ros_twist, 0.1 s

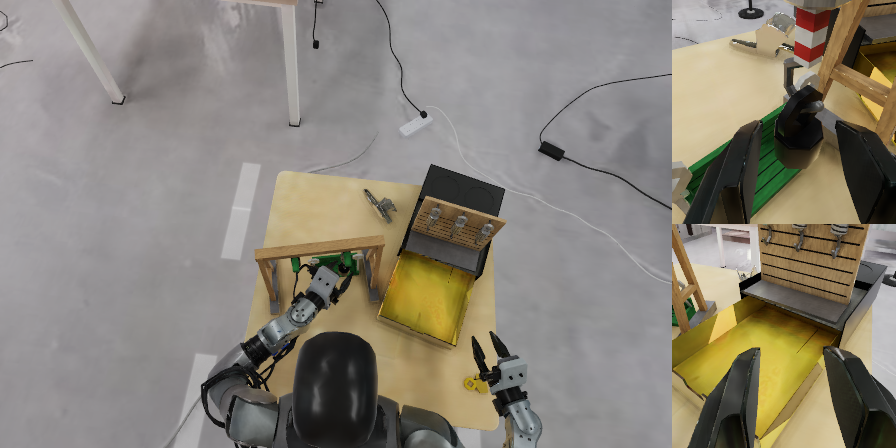R 183 -298 163, 94 30 -17, 30 -95 0, 34. L 339 6 86, 79 -53 -29, -56 -83 0, 42. Camera 9 22 1073, 42 1 -91, 7 -100 2

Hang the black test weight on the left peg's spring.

right_twist: {linear: {x: 0.000, y: 0.000, z: 0.000}, angular: {x: 0.00, y: 0.00, z: 0.00}}
right_gripper: {position: 0.034}
left_twist: {linear: {x: -0.011, y: 0.013, z: 0.005}, angular: {x: 0.00, y: 0.00, z: 0.00}}
left_gripper: {position: 0.042}
